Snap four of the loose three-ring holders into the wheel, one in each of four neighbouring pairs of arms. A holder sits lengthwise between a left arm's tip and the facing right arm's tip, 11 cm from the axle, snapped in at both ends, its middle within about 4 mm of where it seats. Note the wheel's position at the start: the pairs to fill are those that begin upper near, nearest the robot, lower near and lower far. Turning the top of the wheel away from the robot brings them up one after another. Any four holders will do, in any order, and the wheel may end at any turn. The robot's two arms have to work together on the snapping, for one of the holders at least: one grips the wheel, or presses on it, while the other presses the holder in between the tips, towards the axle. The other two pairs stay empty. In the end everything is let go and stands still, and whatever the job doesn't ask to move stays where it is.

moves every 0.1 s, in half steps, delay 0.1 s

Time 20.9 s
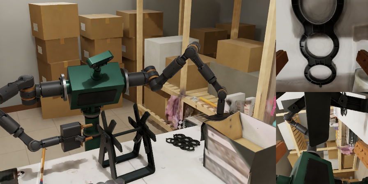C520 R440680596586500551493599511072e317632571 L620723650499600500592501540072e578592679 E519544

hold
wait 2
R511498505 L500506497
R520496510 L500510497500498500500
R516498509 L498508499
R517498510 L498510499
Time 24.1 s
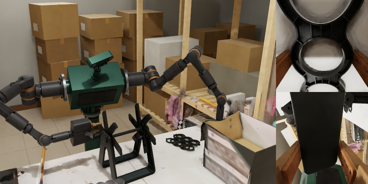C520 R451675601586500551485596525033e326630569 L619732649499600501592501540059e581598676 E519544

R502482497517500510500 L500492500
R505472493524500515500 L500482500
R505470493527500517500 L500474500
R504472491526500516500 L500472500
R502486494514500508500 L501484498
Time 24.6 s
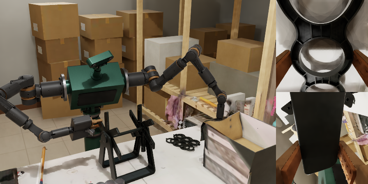C520 R452668600586500551474586544033e326625571 L620728649499600500592501540059e580596676 E519544

L501496498
hold
hold
L496486502
L492474504
L480460500498512499490
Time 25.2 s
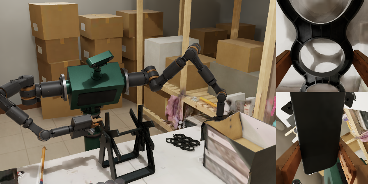C520 R452667599586500551472583548033e327623571 L619725649499600500592501540059e577593677 E519544

L468448497498524499490
L452434488498526499490
L441424483498526499490
L436422479500528497490
L436424476498528496490
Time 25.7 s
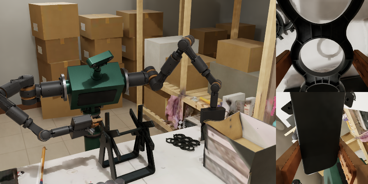C520 R452667599586500551472583548033e327623571 L607709647500600500598500520059e567581683 E519544

L434428475497528498490
L433428474498528499490
L431428473500528497490
L432430471498528496490
L432432471498528499490
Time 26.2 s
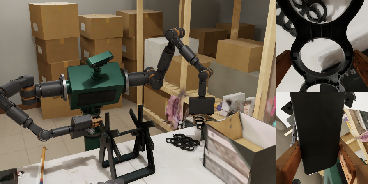C520 R452667599586500551472583548033e327623571 L588690640501600499600499493059e549569689 E519544

L431432473498528499490
L429432472498528499490
L430430470498530496490
L430432470498530496490
L430434470498528499490
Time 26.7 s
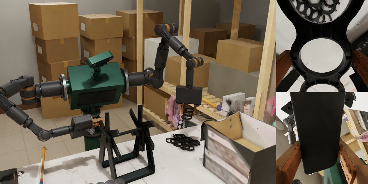C520 R452667599586500551472583548033e327623571 L569671633502600497594497466059e536563696 E519544

L430432470498528499490
L430432470498528499490
L433432470498528499490
L433432470498528496490
L435432471498528496490
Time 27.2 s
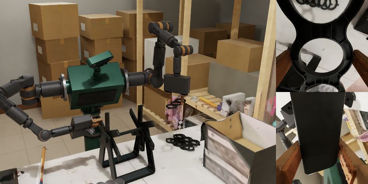C520 R452667599586500551472583548033e327623571 L550653625502600496581496442059e527562700 E519544

L435430471498528499490
L435428471498528499490
L438426470497528498490
L450436477498528499490
L462448481500528497490
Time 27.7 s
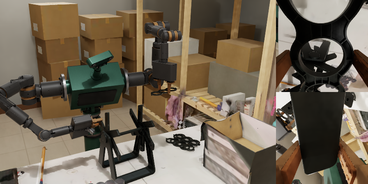C520 R452667599586500551472583548033e327623571 L534634618502600494565494425059e522562700 E519544

L475464487500520497490
L486476492500512500490
L495490497
hold
hold
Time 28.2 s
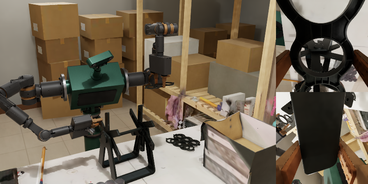C520 R452667599586500551472583548033e327623571 L528625615502600493552493415059e521564696 E519544

hold
L486502485498500499490e491506489
L444510451498498496490e472522453
L393526416499496494490e450544415
L348548403e435566395
L326564420502502501490e435576399
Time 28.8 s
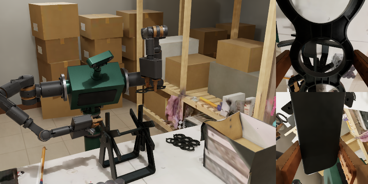C520 R453667599586500551472583548033e327623571 L512628603505600492554490417059e514569686 E519544

L338566448503506502490e442572419
L394546473502504504490e465550450
L459522493e486520482
L494506498
hold
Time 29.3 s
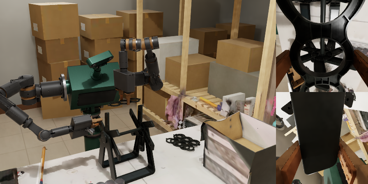C520 R452667599586500551472583548033e327623571 L483639593502600493552493415059e504582671 E519544

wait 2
L498508499500502500490
L496514495
L496516495501502498490
L496516495501502498490
L497516498
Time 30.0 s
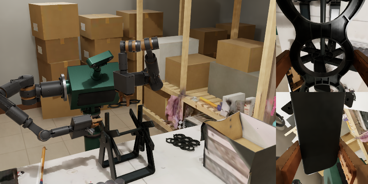C520 R452667599586500551472583548033e327623571 L483641592502600494551493414059e503582670 E519544

L500518500
L500518500
L501516498
L500514500
L500512500
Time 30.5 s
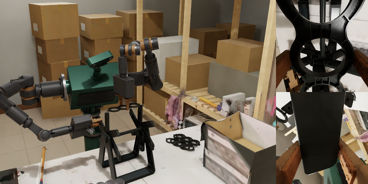C520 R452667599586500551472583548033e327623571 L482646591502600494551493414059e503583670 E519544

L500512500
L500512500
L500508500
L500508500
L500508500
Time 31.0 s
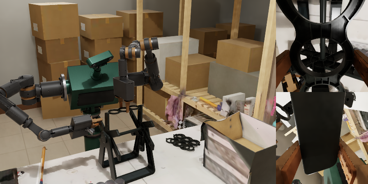C520 R452667599586500551472583548033e327623571 L482649591502600494551494414059e503583670 E519544

L500506500
L501506498
L500506500
L500506500
L500504500
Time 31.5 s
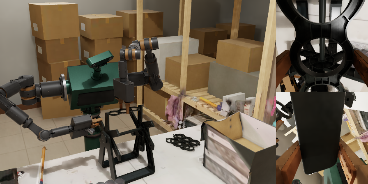C520 R452667599586500551472583548033e327623571 L482650591502600493551493414059e503582670 E519544

L500504500
L500504500
L502504501
L502506501
L500506500
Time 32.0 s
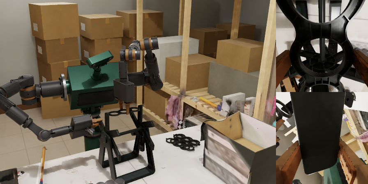C520 R452667599586500551472583548033e327623571 L482651591502600493550493413059e503582670 E519544

L500504500
L500506500
L500506500
L500504500
hold
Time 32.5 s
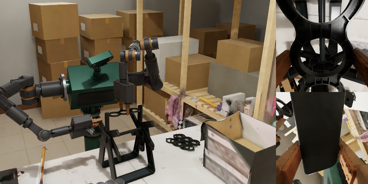C520 R452667599586500551472583548033e327623571 L482652591502600493550493413059e503582671 E519544

hold
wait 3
L500502500502498501514
L500502500502498501514
L502504501500498500512
hold
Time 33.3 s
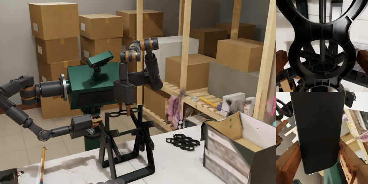C520 R452667599586500551472583548033e327623571 L482653591502600494551494414072e503583670 E519544

hold
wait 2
L499492502
L499484502
L505470503
L507460507
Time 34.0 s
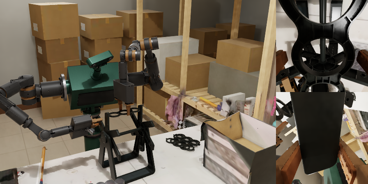C520 R452667599586500551472583548033e327623571 L482652591502600493550493414072e503582670 E519544

L523446519
L540436531
L549436538
L556442542
L558444543
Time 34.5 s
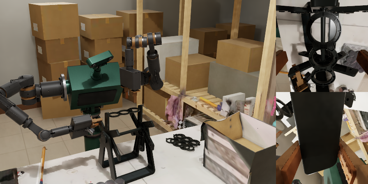C520 R452667599586500551472583548033e326623571 L492636599502600493551493414072e508575678 E519544

L556448545
L545458537
L535466527
L525478520
L517486514
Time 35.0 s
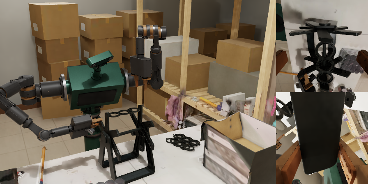C520 R452667599586500551472583548033e326623571 L504625608502600493551493414072e516568688 E519544

L508492506
hold
hold
hold
L505506496500498503500e504500498
L520526489499492504500e508502496
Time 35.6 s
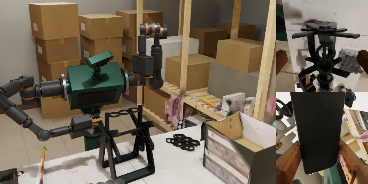C520 R452667599586500551472583548033e326623571 L506623610502600493551493414072e517567690 E519544

L539550479501482506500e513502492
L559574476502470511500e519506484
L577598474501462513500e524506483
L593614483502454514500e529508479
L606630492501444516500e533510477
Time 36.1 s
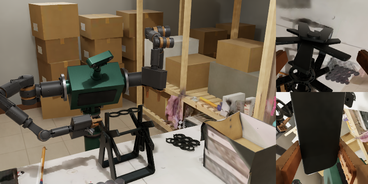C520 R452667599586500551472583548033e326623571 L518639605496600493568497427072e521567687 E519544

L615644511503436517500e537510475
L620648531504432512500e540512475
L620654559505426511500e543514477
L611650582507422510500e545516478
L603640600509422504500e543518477
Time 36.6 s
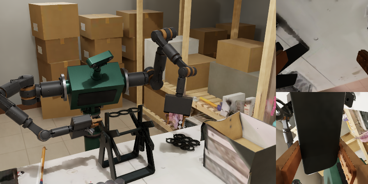C520 R452667599586500551472583548033e326623571 L549678609489599488598509480072e531570681 E519544

L588628619512426501500e541516480
L567614631514428500500e540516482
L550598634515434496500e538516485
L530574624515444496500e533514489
L518556606514454498500e526512491
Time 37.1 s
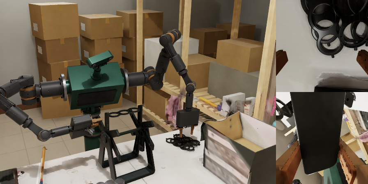C520 R452667599586500551472583548033e326623571 L571713644497600494585506553072e542575676 E519544

L508538579510468497500e520510492
L502520546507482497500e510504497
L497508518503494500500e504502498
hold
hold
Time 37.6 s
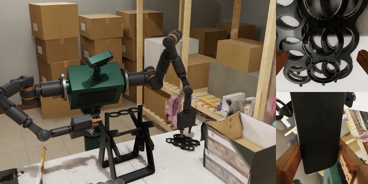C520 R452667599586500551472583548033e326623571 L573720658499600500572500570072e546577675 E519544

hold
hold
R502494497507500505500 L502508501
R503486495513500509500 L503516502
R506482492519500511500 L500520503
R507480490521500512500 L500522503
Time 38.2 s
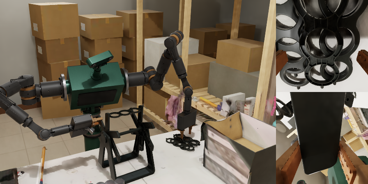C520 R452666599586500551469580552033e327622572 L573721658500600500572500570072e548577675 E519544

R507480490522500513500 L499520502
R508480489521500512500 L499520502
R508482486521500512500 L500518500
R508484486521500512500 L497514500
R509484487521500512500 L499512502
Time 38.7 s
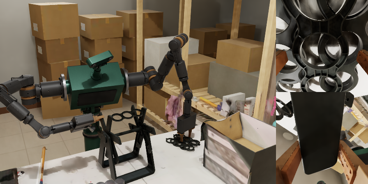C520 R454660595586500551461563567033e329617573 L573727659499600500572500570072e555580674 E519544

R510484485522500513500 L500510500
R510486483522500513500 L500506500
R510486483521500512500 L500504500
R512486484521500512500 L500502500502500501460
R512488484521500512500 L499502502502500501460
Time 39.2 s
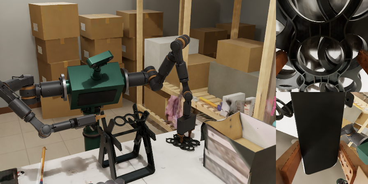C520 R457656591586499551454541579033e333614574 L573729659499600500572501570068e557582674 E519544

R507494490511500508500 L502500501500500500460
R506496492510500507500 L500500500500500500460
R506494487516500509500 L500500500500500500460
R507494490514500508500 L500500500500500500460
R507496490511500508500
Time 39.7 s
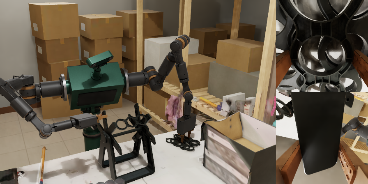C520 R459654588586499551451526583033e335612574 L573729659499600500572501570059e557582673 E519544

R506496487513498509500
R508496489513498506500
R506498492509500504500
R505500493508500506500 L500498500
R506498492508500506500 L500494500
